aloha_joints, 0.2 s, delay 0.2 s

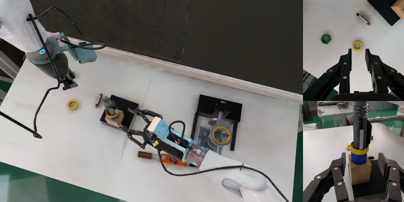R joints 55 -65 -62 56 -29 -41 -30, 442 137 154, 33 92 -21, 94 -34 0, 56. L joints -134 69 142 -38 46 76 -35, 508 321 220, 13 4 -99, -83 -55 -13, 25. Camera 232 5 931, 34 7 -94, 20 -98 0
[-2.339, 1.211, 2.484, -0.661, 0.796, 1.329, -0.604, 0.26, 0.963, -1.137, -1.087, 0.984, -0.499, -0.707, -0.527, 0.59]

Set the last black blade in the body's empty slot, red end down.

[-2.232, 1.205, 2.473, -0.658, 0.817, 1.222, -0.917, 0.25, 0.918, -1.115, -1.104, 1.117, -0.521, -0.550, -0.509, 0.59]
